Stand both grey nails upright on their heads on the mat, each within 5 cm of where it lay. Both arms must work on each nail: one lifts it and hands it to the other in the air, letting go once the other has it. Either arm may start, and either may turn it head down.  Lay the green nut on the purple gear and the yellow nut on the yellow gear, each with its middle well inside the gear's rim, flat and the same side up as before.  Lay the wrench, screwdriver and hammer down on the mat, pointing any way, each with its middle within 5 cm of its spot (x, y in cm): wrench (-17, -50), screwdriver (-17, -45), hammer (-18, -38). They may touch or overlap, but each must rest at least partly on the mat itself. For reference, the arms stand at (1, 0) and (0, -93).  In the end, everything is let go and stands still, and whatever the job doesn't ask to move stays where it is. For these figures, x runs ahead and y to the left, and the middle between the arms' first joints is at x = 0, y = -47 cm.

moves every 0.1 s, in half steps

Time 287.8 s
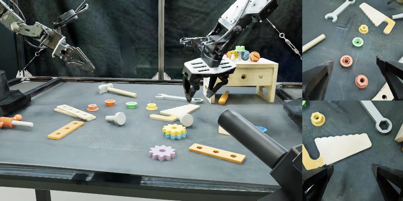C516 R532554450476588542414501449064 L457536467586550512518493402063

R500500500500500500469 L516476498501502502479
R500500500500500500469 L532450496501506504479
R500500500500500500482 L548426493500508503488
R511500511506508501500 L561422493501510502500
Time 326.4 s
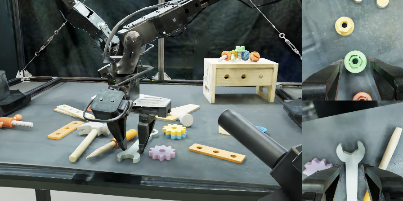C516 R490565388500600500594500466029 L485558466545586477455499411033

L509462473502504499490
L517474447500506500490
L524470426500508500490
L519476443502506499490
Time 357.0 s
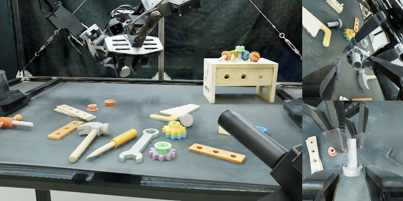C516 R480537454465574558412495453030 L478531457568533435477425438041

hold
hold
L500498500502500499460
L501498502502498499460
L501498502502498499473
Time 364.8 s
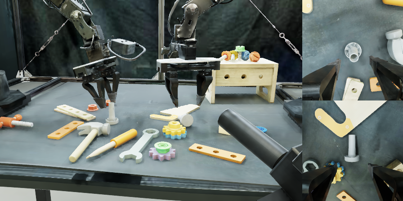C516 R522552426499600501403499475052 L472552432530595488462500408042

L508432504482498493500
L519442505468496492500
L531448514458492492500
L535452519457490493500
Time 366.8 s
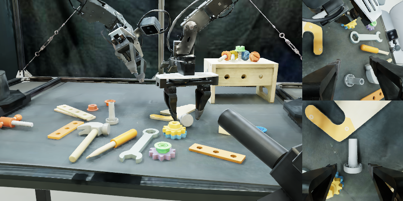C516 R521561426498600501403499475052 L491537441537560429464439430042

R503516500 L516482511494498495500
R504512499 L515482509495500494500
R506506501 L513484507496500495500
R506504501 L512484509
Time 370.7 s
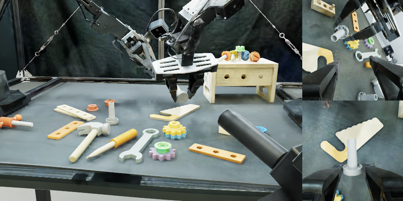C516 R519550434498586550403509480031 L503536447546540420454434441042

R487488513517500502490 L520510510491500495500
R487488510515500503490 L520510510491500495500
R487488510515500503490 L519510511491500495500
R489490509515500503490 L514510512490500497500
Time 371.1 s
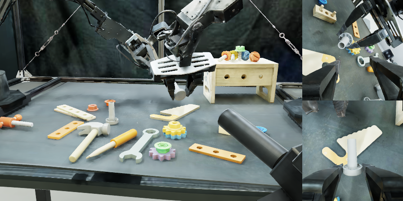C516 R517549436498582558403511480031 L506537449548533419451433444042

R489490509512500503490 L512510509492500496500
R491490507511500501490 L511510507492500496500
R489490506510502503490 L512508509493500498500
R489492506511500504490 L511508507493500498500
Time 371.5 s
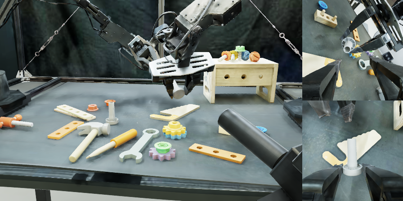C516 R517548438498578563402512481031 L509537450549528417449432447042

R491492505510500503490 L511508507
R492492503507500502490 L505508506
R494492502 L501506502
R493494501 L501504502
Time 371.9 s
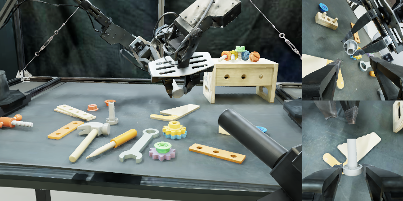C516 R516548438497576565403512482031 L509538451549527417449432448042

R494494499 L500508503
R494496499 L498508501
R496496501 L500506500
R496496501
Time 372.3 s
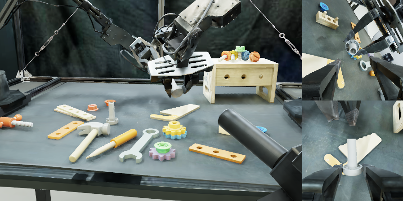C516 R516547438497575566402512482031 L509538451549527417449431448042

hold
hold
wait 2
L507506487499500498500
L513510475
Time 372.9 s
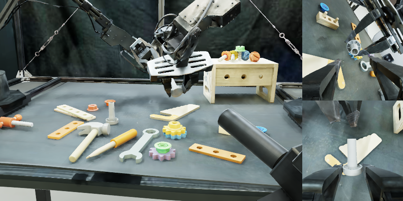C516 R515547438497575566402512482031 L510539451550526417449431448042

L517510467499498498500
L515510461
L512508463
L510508470
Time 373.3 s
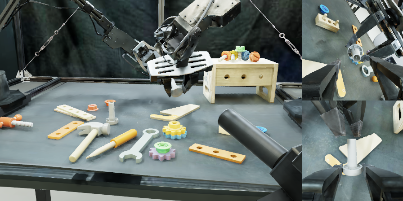C516 R515547438497575566402512482031 L513540447551525418449431448042

L509506475499500498500
L509506475
L508506474
L508506474
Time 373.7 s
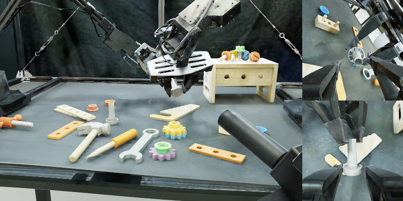C516 R515547438497575566402512482031 L514541445552524418449431448042

L504502479
L502500483
L500502487
L500502490
L500502490
L500500490
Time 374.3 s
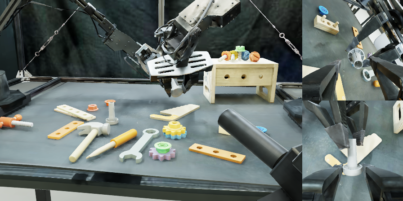C516 R515547438497575566402512482031 L515542444551524418449431448042

L500500490
L499500493
hold
hold
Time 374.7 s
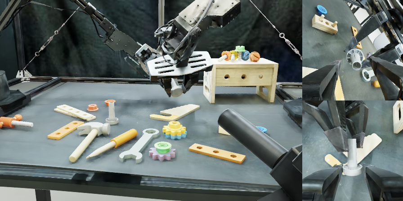C516 R515547438497575566402512482031 L515542443551524417449432448042

hold
hold
L500498500500498500460
L500500500502498499460
L499500498500500500473
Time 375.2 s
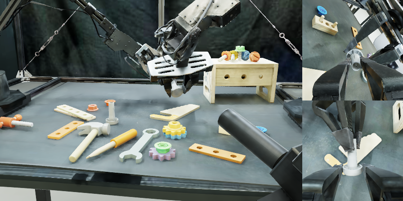C516 R516547438497575566402512482031 L515541442551524418449432448013

L497502500500500500488
L498502501500500500488
L498502501500500500488
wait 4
R500500500500500500522
R500500500500500500522
R500500500500500500518
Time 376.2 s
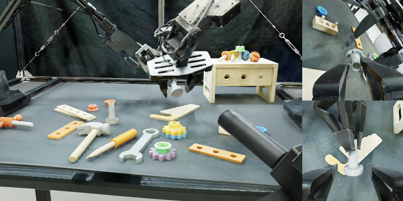C516 R515547438496575566402511482051 L515542442551524418448432448013

hold
hold
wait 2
R501478479 L496494511
R504456459 L493486521
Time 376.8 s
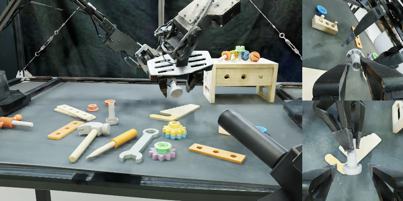C516 R516546437497575566402512483052 L514542442551524417448432448013

R504442449 L492484529
R516450439498492501500 L497476525510498503490
R529460437498486501500 L502472516521496504490
R537468433500482500500 L505468506526498505490
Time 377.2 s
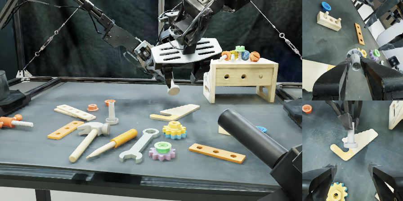C516 R518538426493575565403510477052 L513541446550532420452433443013

R548478435500480497500 L507470499529498505490
R553484438500482497500 L508472491531500504490
R555488440499484498500 L513470490531500501490
R556492442502484499500 L514472489530500502490
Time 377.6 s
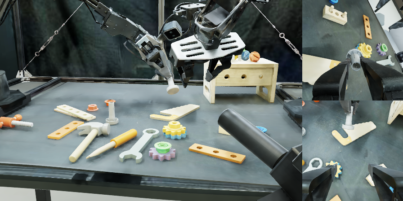C516 R525535414486576564406511466052 L513540445548548427456441432013

R557496440502484499500 L516472488530500502490
R556498442502484499500 L517472487531500501490
R539500465502490499500 L520476480535500503490
R523502490 L522480476541500504490
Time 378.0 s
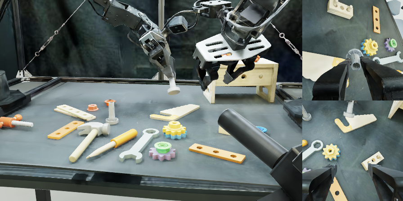C516 R532534404480575562410510458052 L514539443544564437460452422013

R509502505 L522486470544502504490
R507502509 L524490469545502503490
R506502508 L525496470545500503490
R506502508 L528502471544500504490
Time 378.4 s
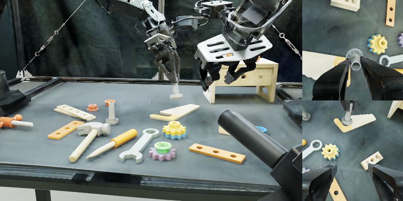C516 R533534404480575563410511458052 L516541437538581456462470412013

R505502506 L528512468544500504490
R502500506 L527528469545500506490
R501500504 L525536473542502505490
L523532477536502505490
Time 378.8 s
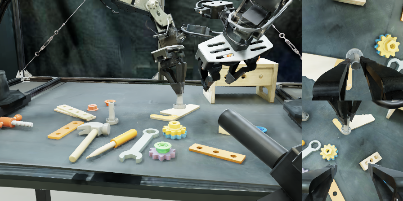C516 R533534404480575563410511458052 L518546433533591475463488408013

L522526483530500502490
L519520492517500499490
L516516498508500497490
L514512499
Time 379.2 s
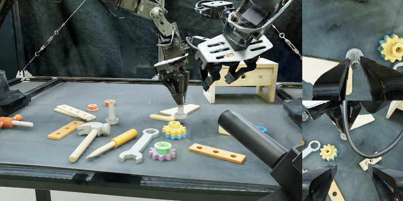C516 R533534405481575563410511459052 L519552430530594486462498408013

L517508502501498494490
L512510503
L510510500
L508510501
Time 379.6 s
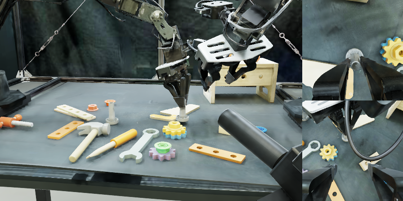C516 R533534405481575563410511459052 L520554430531594486462499408013

L507512502
L507510502
L506506501
L507502502
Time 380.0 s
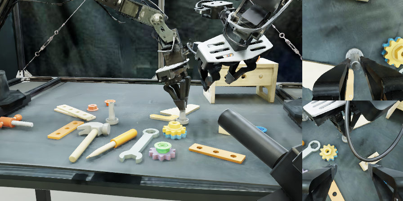C516 R533534405481575563410511459052 L520556430531594486462499407013

L507500502
L507500502
L507500502
L506498501
L504498502
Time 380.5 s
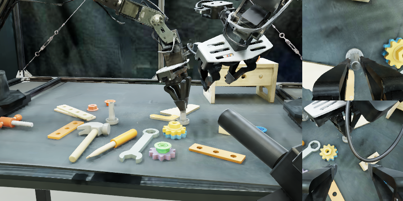C516 R533534405481575563410511459052 L521556430531594486462499407013

L503498498
L502498499
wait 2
L500498500500500500530
L500498500500500500530
L502498499500500500522
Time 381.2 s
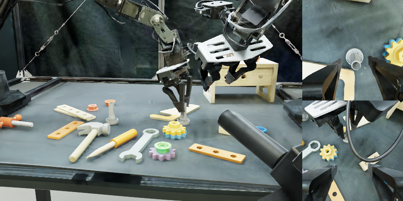C516 R533534405481575563410511459052 L521556430532594487462499407039

hold
hold
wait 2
L495460504
L488424507
